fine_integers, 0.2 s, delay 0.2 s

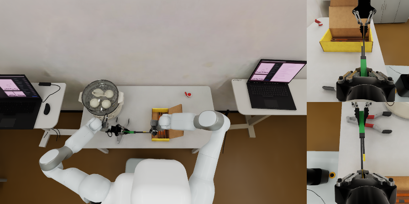R 411 23 108, -1 37 -93, 100 3 0, 5. L 409 187 104, 3 -79 -61, -100 -3 0, 18. Camera 58 -16 1413, 43 1 -90, 3 -100 0
41077,2274,10776,-19809,-20389,-3771,510,40856,18692,10377,17084,-16494,8382,1813

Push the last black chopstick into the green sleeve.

40988,3937,10770,-19775,-20399,-3803,0,40872,18684,10394,17069,-16516,8384,0
